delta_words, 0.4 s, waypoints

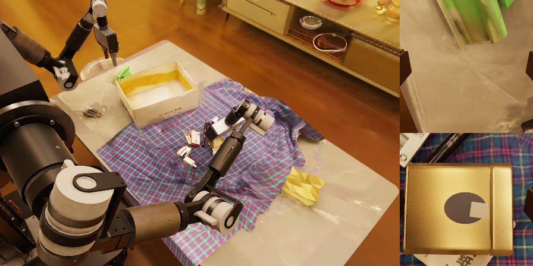R 63 955 835, -25 90 35, 80 -1 60, 74. L -430 882 1262, -2 100 -3, 63 -2 -77, 74. Camera 1014, 0 75 67, 100 0 0

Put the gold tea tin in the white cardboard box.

R left 1 down 3 tipaway 0 close 6
